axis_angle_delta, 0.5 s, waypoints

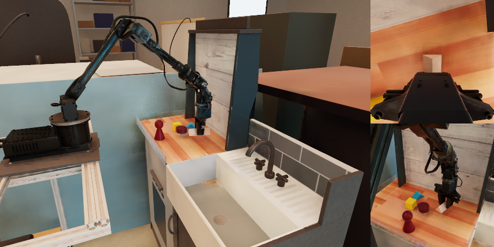R 393 48 38, 0 0 -100, -22 -98 0, 23. Camera 65 -680 362, 33 88 -35, 94 -35 0

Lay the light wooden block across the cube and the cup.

position: -0.5 0.9 4.3; rotation: 0.02 0.00 -1.00 31.9; gripper: 0.0
